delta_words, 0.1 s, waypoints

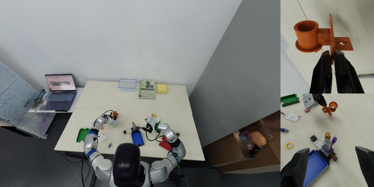R 11 804 348, -77 50 40, 45 -1 89, 60. L -279 945 480, 18 79 59, -46 59 -66, 3. Camera 1021, -2 79 62, 100 2 0

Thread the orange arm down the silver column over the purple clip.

R right 0 tipleft 1 open 1 L right 40 up 73 near 28 tipnear 8 ccw 3 tipright 17 close 3
